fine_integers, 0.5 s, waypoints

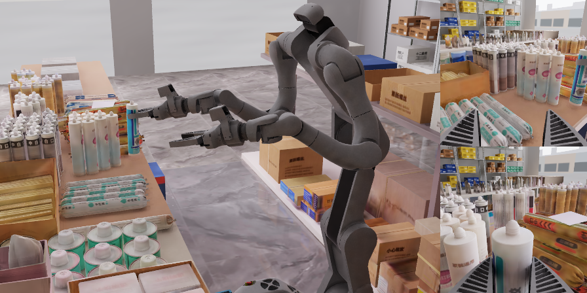R 633 -350 203, 77 -58 -25, -60 -80 -1, 45. L 539 74 223, 74 -63 -25, -65 -76 0, 80. Base. Camera 912 1753 825, -28 -90 -34, -96 30 0
63256,-35008,20280,21062,-7187,16315,4486,53889,7352,22296,20659,-7582,15943,8012,0,0,0

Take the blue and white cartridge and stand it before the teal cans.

62405,-33584,21469,21076,-7188,16320,3408,53881,7348,22302,20667,-7573,15930,8168,-5,-1,-4
